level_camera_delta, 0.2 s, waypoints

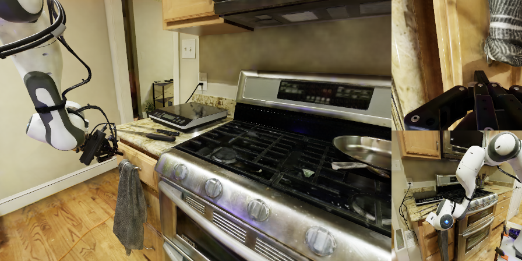R -339 404 781, 59 59 56, -44 81 -39, 0. Camera 320, 1 34 94, 100 -2 0

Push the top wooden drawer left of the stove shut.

R516499514499500497501
